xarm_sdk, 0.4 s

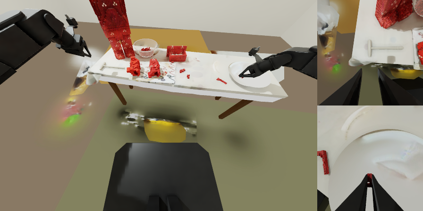R 647 -482 28, 38 22 -90, 50 -86 0, 9. L 690 409 124, 42 -5 -91, -12 -99 0, 35. Base. Camera 219 27 397, 50 -1 -87, 0 -100 1
right.set_servo_cartesian([646.9, -482.1, 28.1, 179.9, -26.1, 30.2])
right.set_gripper_position(79)
left.set_servo_cartesian([690.2, 409.4, 123.5, -179.8, -25.0, -7.1])
left.set_gripper_position(299)
base.move(0.0, 0.0, 0.0)

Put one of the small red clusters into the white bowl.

right.set_servo_cartesian([647.8, -485.1, 20.2, 179.7, -25.6, 29.8])
right.set_gripper_position(214)
left.set_servo_cartesian([690.3, 409.2, 123.5, -179.8, -25.0, -7.2])
left.set_gripper_position(303)
